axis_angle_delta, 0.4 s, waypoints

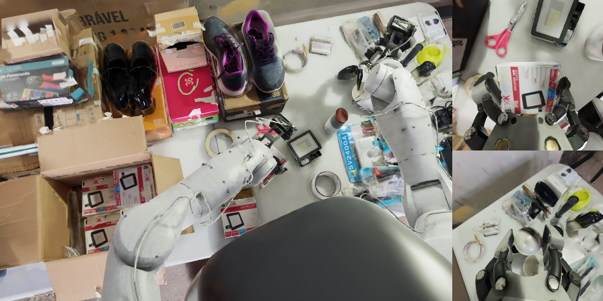R 512 -646 136, 58 -57 -58, -74 -67 -8, 57. L 376 -200 64, 14 -38 -91, -93 -36 0, 114. Camera 184 26 1061, 25 -12 -96, -42 -91 0

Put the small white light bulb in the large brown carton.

right position: -0.7 5.0 9.9; rotation: -0.23 -0.07 0.97 8.3; gripper: 5.3
left position: 2.5 5.9 9.3; rotation: -0.08 0.01 -1.00 3.8; gripper: 11.0
